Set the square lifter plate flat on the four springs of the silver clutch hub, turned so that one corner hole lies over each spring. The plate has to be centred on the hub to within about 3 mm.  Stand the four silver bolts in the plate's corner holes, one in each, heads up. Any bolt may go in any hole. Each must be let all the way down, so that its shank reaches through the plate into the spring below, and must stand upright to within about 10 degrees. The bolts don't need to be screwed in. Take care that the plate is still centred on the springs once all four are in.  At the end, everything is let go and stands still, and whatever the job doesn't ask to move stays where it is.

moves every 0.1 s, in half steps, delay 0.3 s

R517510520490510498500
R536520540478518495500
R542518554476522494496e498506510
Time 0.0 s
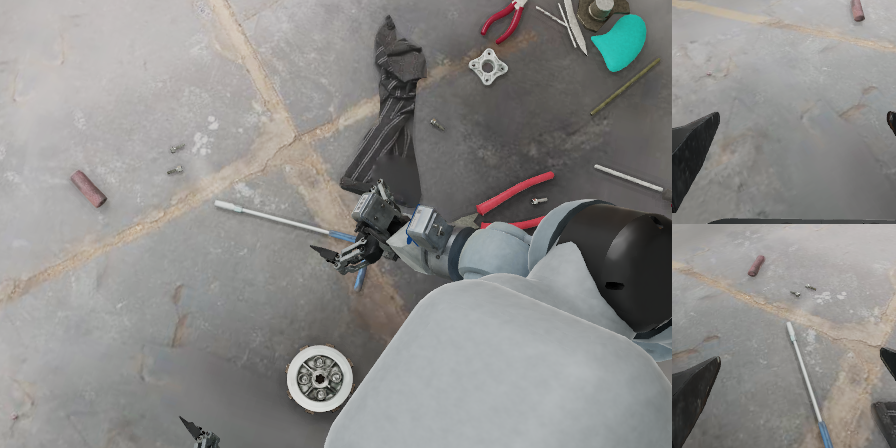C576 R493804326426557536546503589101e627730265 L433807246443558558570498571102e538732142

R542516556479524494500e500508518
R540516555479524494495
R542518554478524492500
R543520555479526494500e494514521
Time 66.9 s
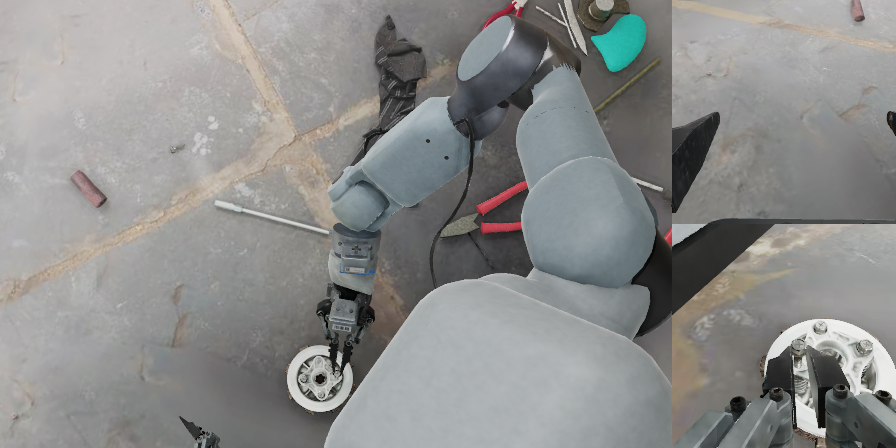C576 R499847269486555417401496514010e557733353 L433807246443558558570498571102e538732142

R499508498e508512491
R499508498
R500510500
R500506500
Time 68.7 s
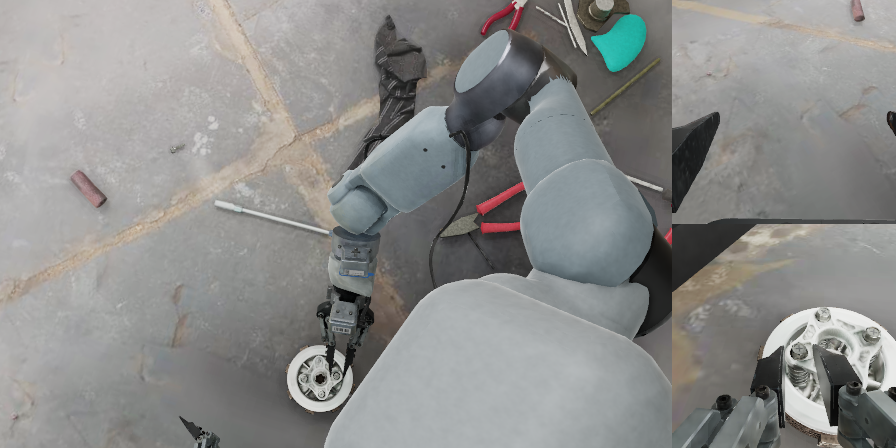C576 R499851269487555417401497514020e557736350 L433807246443558558570498571102e538732142

R504462520500500500519
R502452534501500502532e535470523
R501452536500500503523e537472519
R497470521498502501514
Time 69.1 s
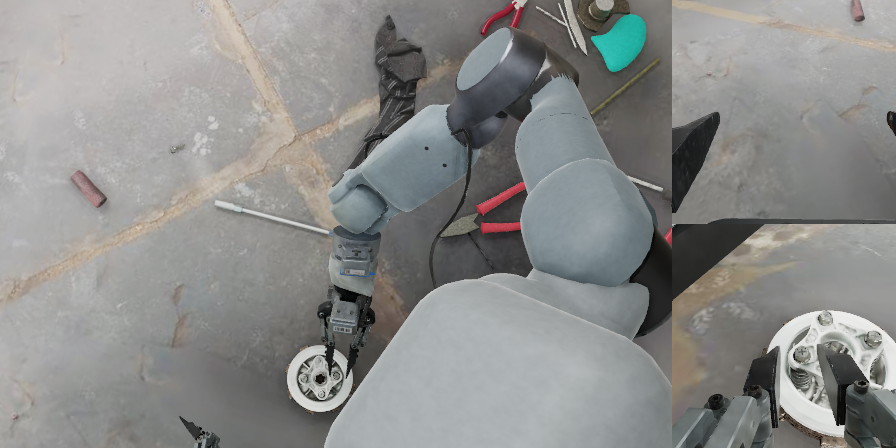C576 R500849270487554417401497513031e558735351 L433807246443558558570498571102e538732142

R499488506
R497494500
R497496500
R497498503
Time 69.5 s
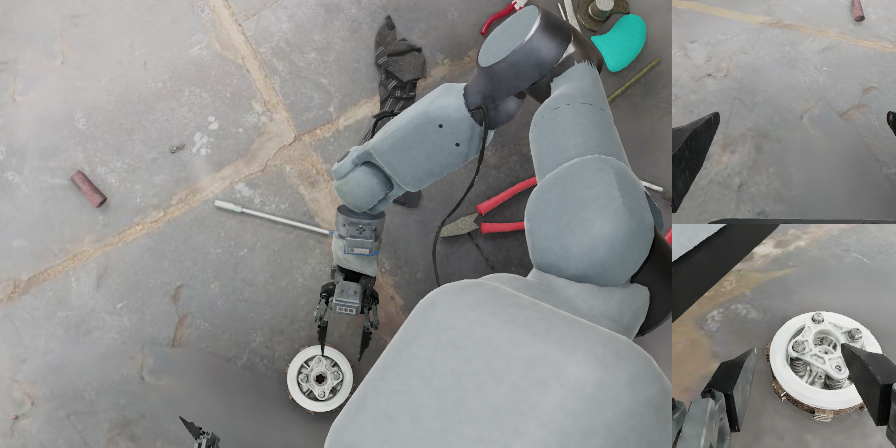C576 R501843276487555417401496514058e563730355 L433807246443558558570498571102e538732142

R497498503
hold
hold
hold
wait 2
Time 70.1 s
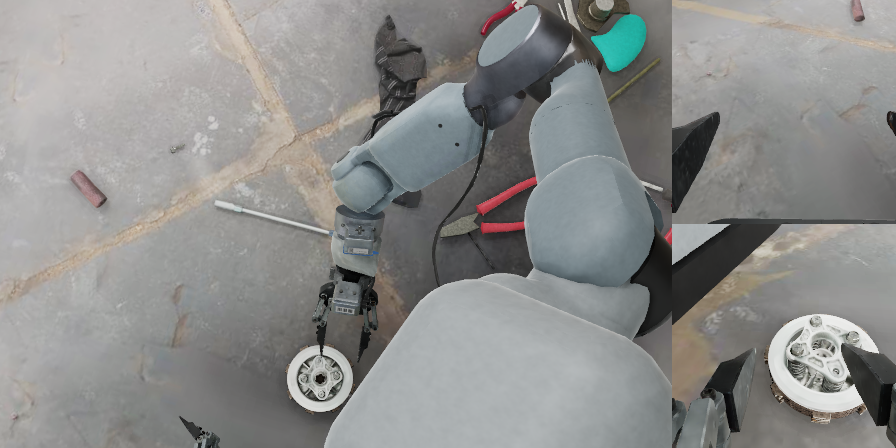C576 R500842275486554417401496514058e563730355 L433807246443558558570498571102e538732142

R484486518507506499500
R470470535516514497500
R456470547517518499500
R455480545516516497500
R454492548516516497500
R451494551517518499500
R452496552517518496495
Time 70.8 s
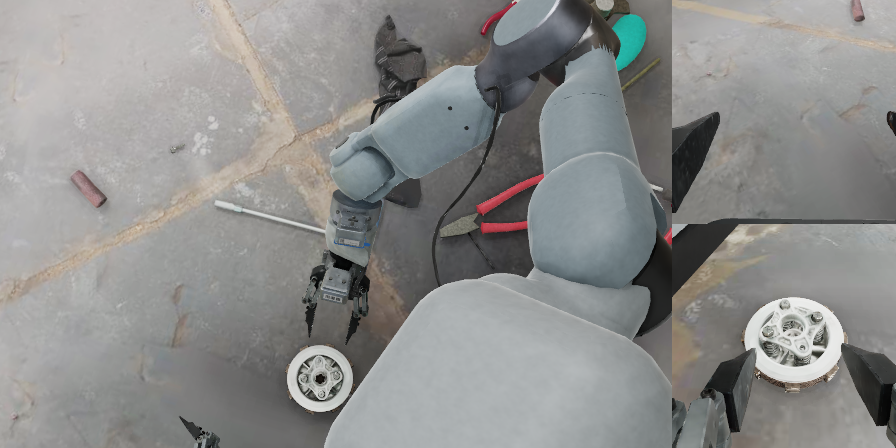C576 R494839284480563425403497523058e567724358 L433807246443558558570498571102e538732142

R452496552516516497495
R451496554517516499500e506498501
R454500554519518498500e507500499
R456498550517518496500
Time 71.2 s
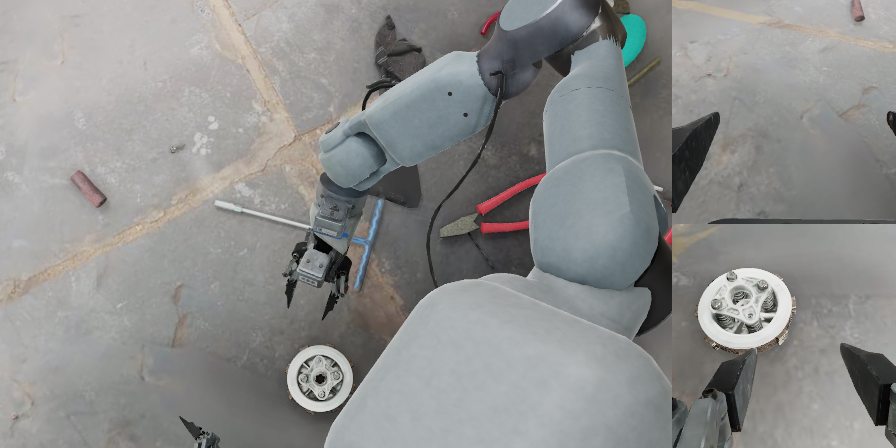C576 R485838295473573437406496535056e567721360 L433807246443558558570498571102e538732142

R458500550517516496500
R451496554517516499500
R450496549517516499500
R450498549516516497495
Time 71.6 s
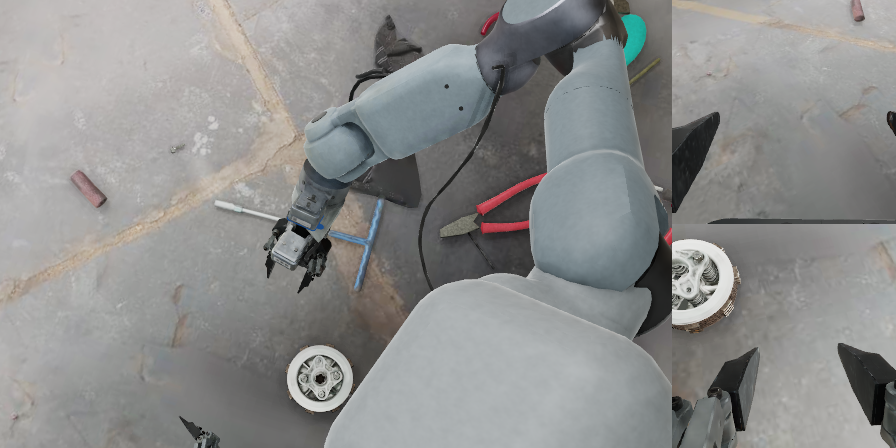C576 R476839307469582452412494547054e567720361 L433807246443558558570498571102e538732142

R450498549516516497495
R449500555519518498495
R452500555519518498500e479514494
R451500551516516497500e475516492
